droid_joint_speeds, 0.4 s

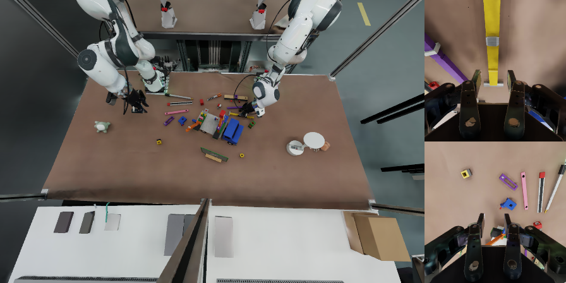R joints 8 -14 6 -121 7 105 106, 450 -373 363, -9 9 -99, -99 5 9, 33. L joints -3 7 -33 -156 -81 155 -39, 288 248 49, -11 -49 -87, 98 -20 -1, 38. Camera 877 25 1053, -31 0 -95, -2 100 0

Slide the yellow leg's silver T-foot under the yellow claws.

[0.00, 0.00, 0.00, 0.00, 0.00, 0.00, 0.00, 0.61, -0.02, 0.00, 0.02, 0.00, 0.00, 0.00, 0.00, 0.56]
